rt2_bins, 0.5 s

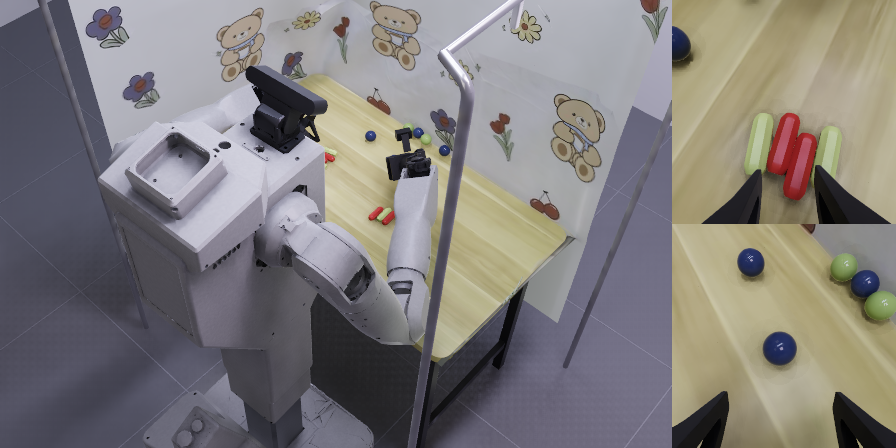R 658 79 79, 49 63 -61, 81 -58 5, 64. L 569 332 58, 28 -66 -70, -93 -37 -1, 33. Base. Camera -736 -860 1808, 49 41 -77, 65 -76 0

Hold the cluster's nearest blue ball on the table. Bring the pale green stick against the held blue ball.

0 149 150 118 118 149 194 70 141 137 127 134 135 105 161 128 128 128
